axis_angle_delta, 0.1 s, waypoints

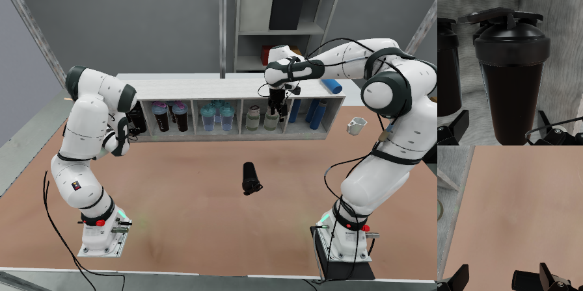R 448 -283 293, -16 -14 -98, -94 -29 20, 89. L 581 563 129, 94 -27 -22, -28 -96 -1, 88. Camera -441 -3 967, 71 2 -70, 2 -100 -1

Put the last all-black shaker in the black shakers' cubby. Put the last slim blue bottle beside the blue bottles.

right position: 1.2 -1.8 2.4; rotation: 0.26 0.05 -0.97 7.7
left position: -1.5 -0.7 0.8; rotation: -0.34 -0.21 -0.92 1.5; gripper: 8.9
